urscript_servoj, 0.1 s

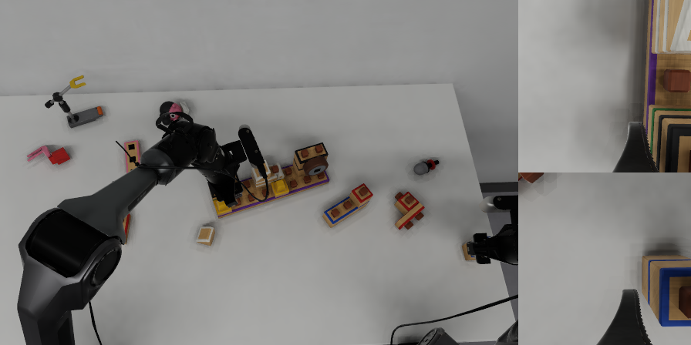R joints -49 81 -37 18 42 -60, 196 -453 69, 26 0 -97, -1 -100 0, 59. L joints -29 119 -88 -13 52 49, 363 33 52, 7 -25 -97, -96 -28 1, 50. Camera 5 1 853, 43 -3 -90, -6 -100 1
servoj([-0.8576, 1.4069, -0.6475, 0.3131, 0.7301, -1.0516]) # right
rq_move(104) # right
servoj([-0.5050, 2.0773, -1.5294, -0.2190, 0.9033, 0.8560]) # left
rq_move(127) # left

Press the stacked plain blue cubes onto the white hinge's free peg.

servoj([-0.8310, 1.4541, -0.6209, 0.3415, 0.6579, -1.0790]) # right
rq_move(107) # right
servoj([-0.4928, 2.0454, -1.5454, -0.2142, 0.9523, 0.8564]) # left
